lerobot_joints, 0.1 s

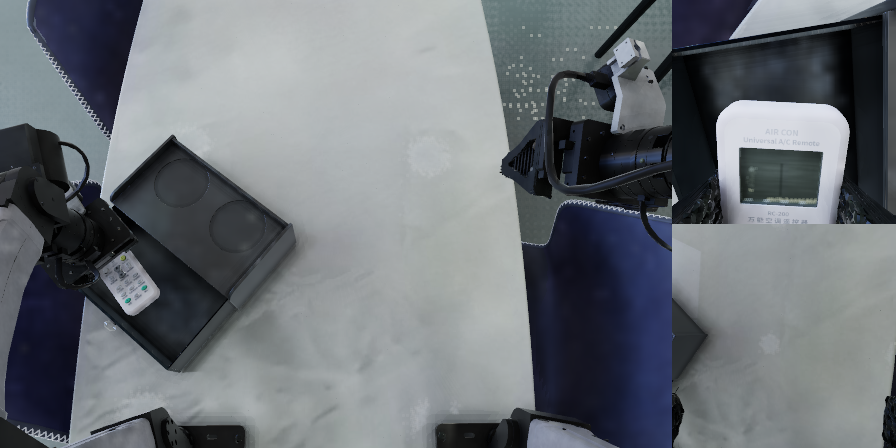R joints -11 81 95 -84 -23 -4, 287 -214 283, 38 33 -87, 2 -94 -35, 94. L joints 18 84 59 -57 -2 -24, 257 321 93, 12 8 -99, 67 -74 2, 50. Camera 63 12 725, 35 -1 -94, -1 -100 1
{"right_j1.pos": -10.5, "right_j2.pos": 80.7, "right_j3.pos": 94.6, "right_j4.pos": -83.9, "right_j5.pos": -22.8, "right_j6.pos": -3.8, "right_grip.pos": 100, "left_j1.pos": 18.2, "left_j2.pos": 83.7, "left_j3.pos": 58.7, "left_j4.pos": -56.8, "left_j5.pos": -2.3, "left_j6.pos": -24.5, "left_grip.pos": 54}

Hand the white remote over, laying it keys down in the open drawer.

{"right_j1.pos": -8.0, "right_j2.pos": 82.0, "right_j3.pos": 87.4, "right_j4.pos": -77.7, "right_j5.pos": -41.2, "right_j6.pos": 4.3, "right_grip.pos": 100, "left_j1.pos": 18.3, "left_j2.pos": 77.6, "left_j3.pos": 61.2, "left_j4.pos": -60.0, "left_j5.pos": 12.7, "left_j6.pos": -26.7, "left_grip.pos": 11}
